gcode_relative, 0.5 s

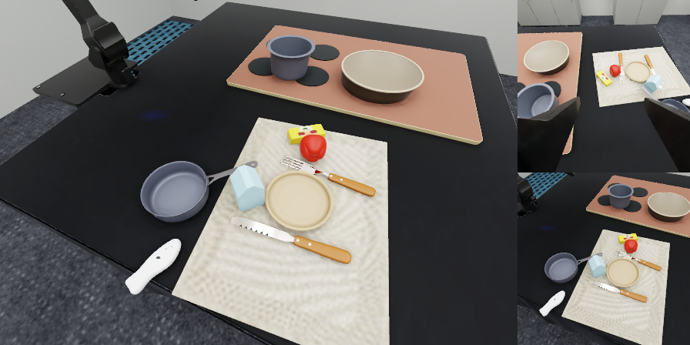R 366 -16 267, 74 -4 -67, -6 -100 -1, 78. Camera 621 -394 374, -25 53 -81, 92 40 -2

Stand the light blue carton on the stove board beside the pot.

G91 G1 X58.1 Y-81.7 Z-81.8 A1.4 B11.1 C-22.4 S76.2
